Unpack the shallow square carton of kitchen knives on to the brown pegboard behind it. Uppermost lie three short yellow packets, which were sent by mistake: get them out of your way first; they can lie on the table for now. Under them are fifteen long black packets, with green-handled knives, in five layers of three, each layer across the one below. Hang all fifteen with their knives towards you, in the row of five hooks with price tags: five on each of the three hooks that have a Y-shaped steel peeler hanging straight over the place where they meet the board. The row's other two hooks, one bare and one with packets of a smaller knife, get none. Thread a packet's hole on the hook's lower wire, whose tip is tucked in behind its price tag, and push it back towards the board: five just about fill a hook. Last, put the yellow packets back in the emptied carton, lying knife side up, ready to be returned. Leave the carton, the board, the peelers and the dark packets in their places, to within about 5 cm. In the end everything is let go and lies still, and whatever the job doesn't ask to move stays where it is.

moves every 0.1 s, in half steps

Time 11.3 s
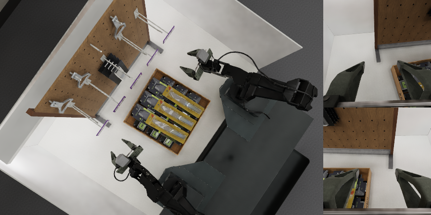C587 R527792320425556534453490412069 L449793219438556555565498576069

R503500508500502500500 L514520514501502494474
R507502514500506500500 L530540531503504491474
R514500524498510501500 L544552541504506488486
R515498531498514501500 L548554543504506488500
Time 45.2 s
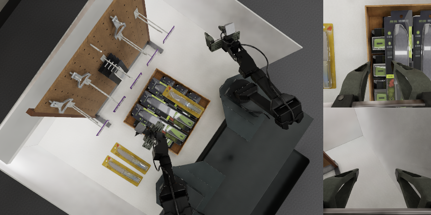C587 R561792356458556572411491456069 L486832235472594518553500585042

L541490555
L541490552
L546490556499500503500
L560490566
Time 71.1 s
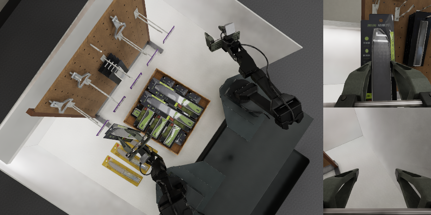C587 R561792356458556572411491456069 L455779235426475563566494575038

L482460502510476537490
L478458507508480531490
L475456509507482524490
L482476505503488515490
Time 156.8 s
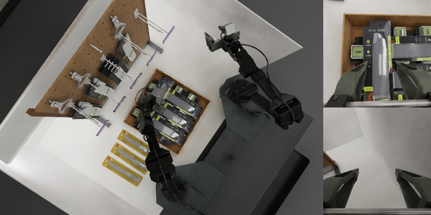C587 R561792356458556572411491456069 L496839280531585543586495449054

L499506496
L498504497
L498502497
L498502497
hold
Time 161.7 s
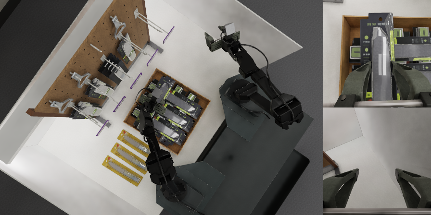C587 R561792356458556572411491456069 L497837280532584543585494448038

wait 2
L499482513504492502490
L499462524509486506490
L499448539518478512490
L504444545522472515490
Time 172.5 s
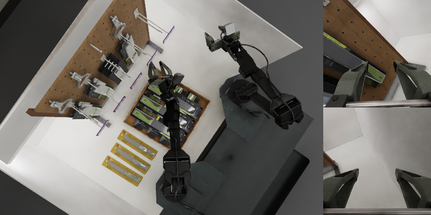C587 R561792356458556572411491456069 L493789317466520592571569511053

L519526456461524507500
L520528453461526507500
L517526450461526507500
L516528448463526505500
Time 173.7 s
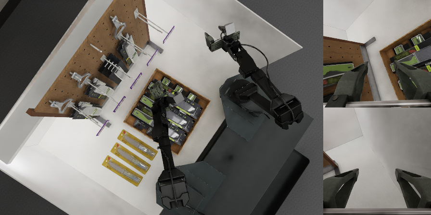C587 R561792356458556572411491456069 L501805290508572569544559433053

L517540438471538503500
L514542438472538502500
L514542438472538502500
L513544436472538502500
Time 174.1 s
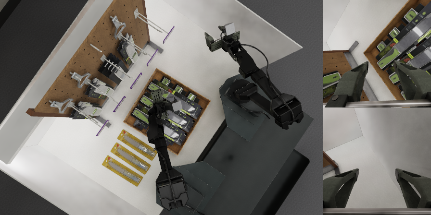C587 R561792356458556572411491456069 L502811280520582553524548416053

L512550435471538500500
L511558430470538498500
L512562427469538497500
L511564426470538494500
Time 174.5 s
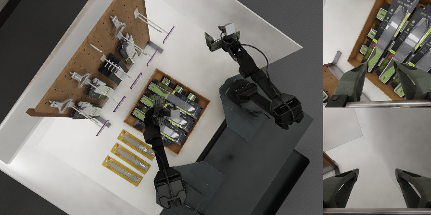C587 R561792356458556572411491456069 L503817269529589534501535406053

L511564423470538494500
L509562420468538492500
L510560417468538492500
L510558414467538490500
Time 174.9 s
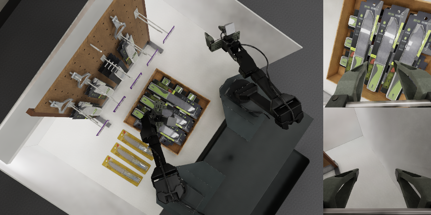C587 R561792356458556572411491456069 L504826257536593511479520404053

L510558414469538489500
L511542440477526491500
L509538444479522490500
L509538441479524490500
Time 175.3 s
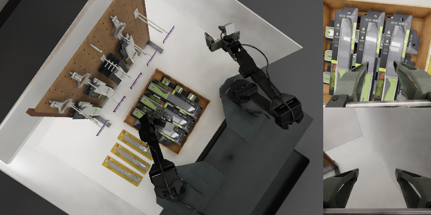C587 R561792356458556572411491456069 L504832247539592494463510408053

L508540440479522490500
L511528455483514492500
L511528462486512493500
L511528466487512492500
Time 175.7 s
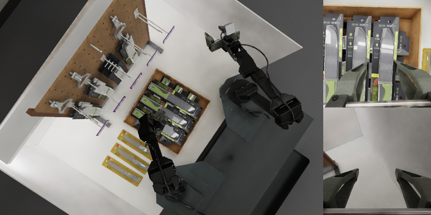C587 R561792356458556572411491456069 L504835242540590484455504411053

L512530463487510492500
L510526467488508493500
L509522470488508493500
L510522472488508493500
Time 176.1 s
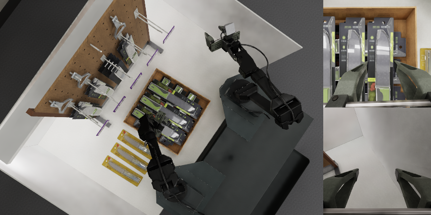C587 R561792356458556572411491456069 L504838239540589479450502413053

L510520472490508492500
L512520471490506492500
L511518473491504494500
L510514479491502494500
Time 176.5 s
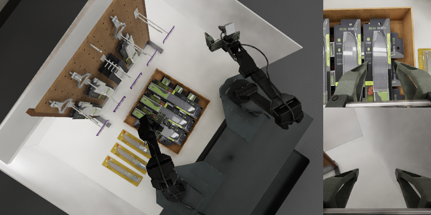C587 R561792356458556572411491456069 L504840237541588476448501415053

L511512483494502494500
L511510483494502494500
L512508485494502494500
L512508485494502494500
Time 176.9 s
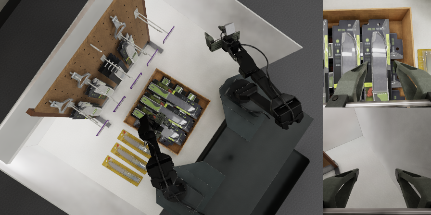C587 R561792356458556572411491456069 L504840236541587475447500415053

L509506489
L507504493
L505502497
hold
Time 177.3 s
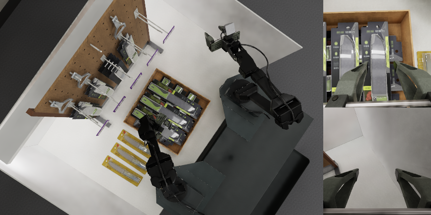C587 R561792356458556572411491456069 L505841235543586473447499415053

hold
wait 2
L501518504499498498500
L500538507495498496500
L499548510495498496500
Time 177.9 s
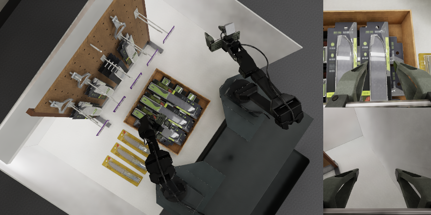C587 R561792356458556572411491456069 L506845234545584470448498415053

L496546515
L494536513
L493530512
L492516513
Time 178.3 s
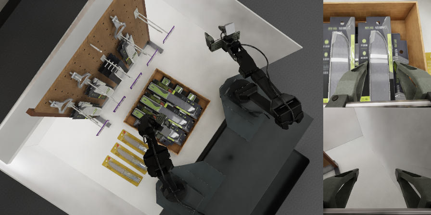C587 R561792356458556572411491456069 L506851234546583469447498415053

L493512512
L495512511
L495510511
L495510511
L493512512
L495510511
L493512512
L493512512501498504460
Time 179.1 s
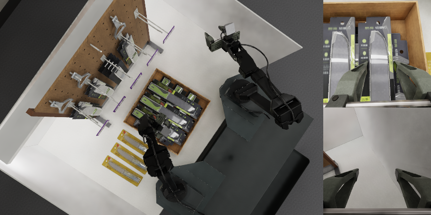C587 R561792356458556572411491456069 L506851235547583470448499415046

L493510512501498504460
L491510504501498504460
L491512501499498503463
L491510504501498504463
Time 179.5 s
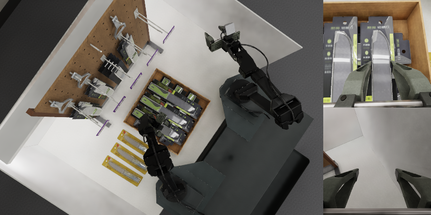C587 R561792356458556572411491456069 L507851235547583470448499415038

L491510501501498504463
L491496501
L489482502
L491458504
L490436507
L493418507
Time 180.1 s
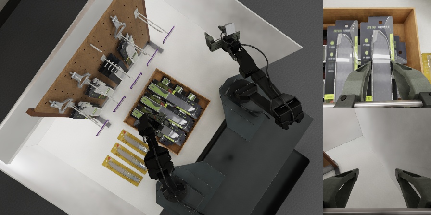C587 R561792356458556572411491456069 L506845235546583469448497415038

L493408507
L492434506
L493464507
L492484510
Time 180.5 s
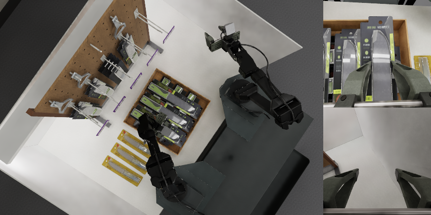C587 R561792356458556572411491456069 L506837235546583469448497415038

L492486510
L491486511
L492486510
L492490510
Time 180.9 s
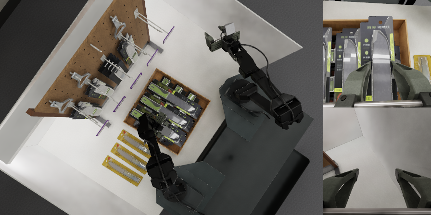C587 R561792356458556572411491456069 L506836235546584470448497415038

L493494507
L496496505
L498498504
hold
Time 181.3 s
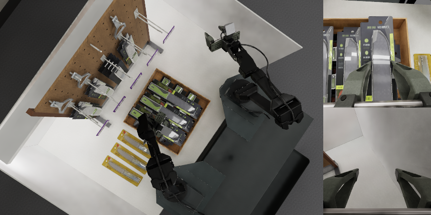C587 R561792356458556572411491456069 L505835236545584471449498414038

hold
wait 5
L499488510504492502490
L501476516506484506490
L499468527514472510490
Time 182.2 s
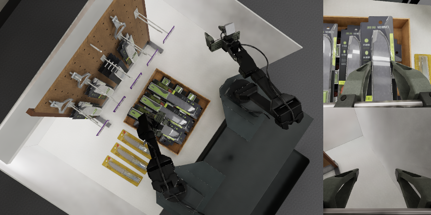C587 R561792356458556572411491456069 L505833238545586476454499411038

L498468533518466512490
L499470532519462511490
L499472532519462511490
L498472530518460509490
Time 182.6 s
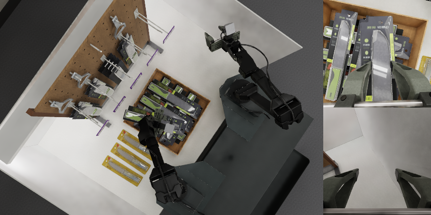C587 R561792356458556572411491456069 L504827245541591496475507403038

L499474527518460509490
L499474527520460508490
L498474526520460508490
L498476523520462508490
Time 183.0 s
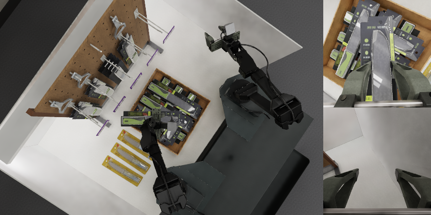C587 R561792356458556572411491456069 L502821250533593517500518402038

L500476522520462508490
L500476519521462506490
L500478519521462506490
L497480517521462506490
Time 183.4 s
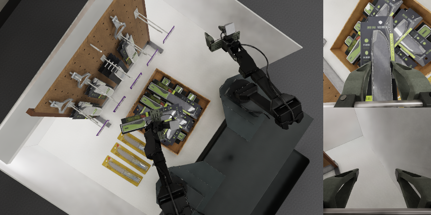C587 R561792356458556572411491456069 L501816254522591536522531408038

L496480515522464505490
L496482512522464505490
L495482511522464505490
L491484508524464503490
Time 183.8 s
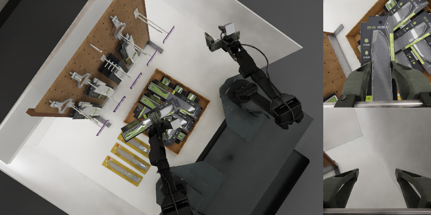C587 R561792356458556572411491456069 L499811256508585552542545421038

L490486507524464503490
L488488503526464502490
L485488503527466504490
L484488501528466503490
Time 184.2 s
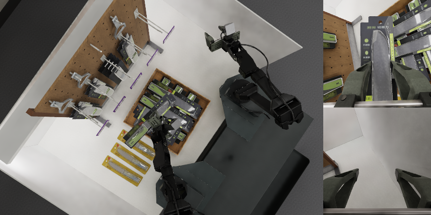C587 R561792356458556572411491456069 L496807257493575566557557441038

L484490501527468501490
L481490500529468500490
L480490499529470500490
L479490497531470499490
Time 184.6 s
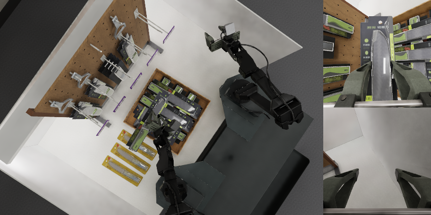C587 R561792356458556572411491456069 L492803257479561576567566466038

L476490497532470498490
L475490495534474497490
L475490495534476497490
L474490493534476497490
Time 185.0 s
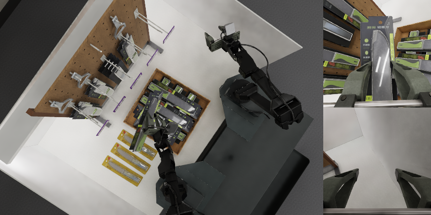C587 R561792356458556572411491456069 L487799257466544583574567494038

L474492493534476497490
L473494492533478495490
L472492490532480493490
L468494488533480492490
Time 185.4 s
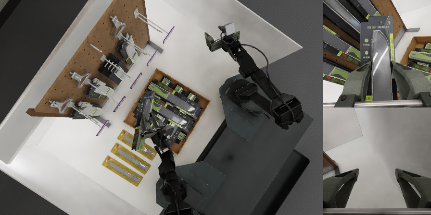C587 R561792356458556572411491456069 L482794256456526586576562520038

L464494485533478492490
L459492482533478492490
L460492479533480492490
L455492475535480491490
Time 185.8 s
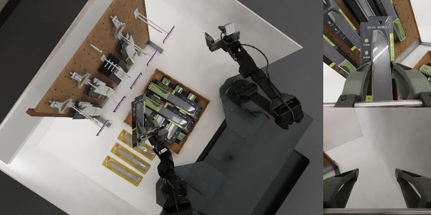C587 R561792356458556572411491456069 L475790254446508584575549544038

L456490474533480492490
L453490469534480494490
L452490467534480494490
L449490462536480496490
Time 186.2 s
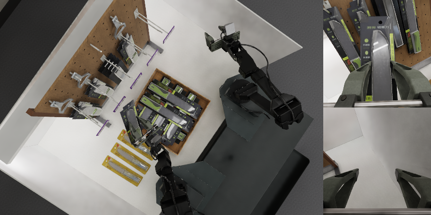C587 R561792356458556572411491456069 L466785249436492576571531563038

L450488461536482496490
L448486458536482496490
L446484454537480497490
L447482456533480500490
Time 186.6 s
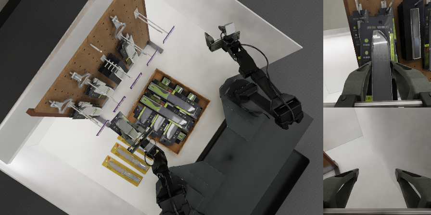C587 R561792356458556572411491456069 L457781242427477565564511576038

L449478462532482501490
L455468479523488506490
L460460498517492511490
L467456512512496514490
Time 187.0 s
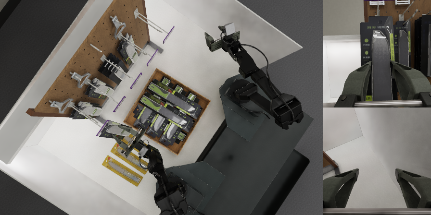C587 R561792356458556572411491456069 L449773239424465554558501582038

L472454519511500517490
L479458516507500514490
L484464513505500511490
L491478511502500506490
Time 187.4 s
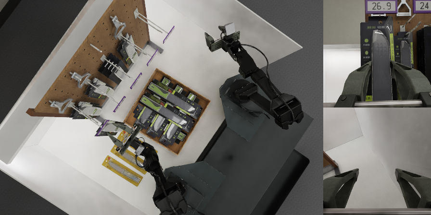C587 R561792356458556572411491456069 L445766241426457552558500582038

L491484508
L493494507
L490498507
L493500507
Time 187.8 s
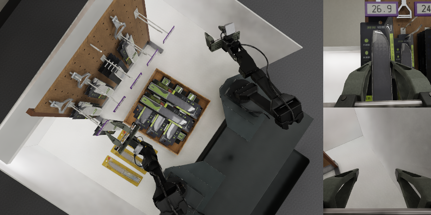C587 R561792356458556572411491456069 L444763242426456552558499582038

L496502505
L498506504
L499508503
L499508503
L499508503
L499506503
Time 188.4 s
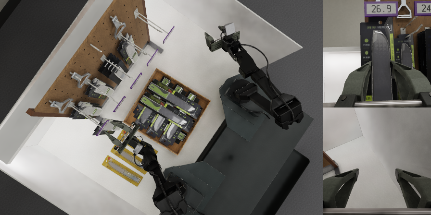C587 R561792356458556572411491456069 L443764242427456552558500582038

L498506501
L498504501
hold
hold
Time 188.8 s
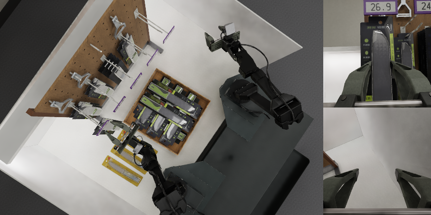C587 R561792356458556572411491456069 L443764243427456552558501582038

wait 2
L498500501
L495500503
L492498506
L490500507
L488502508
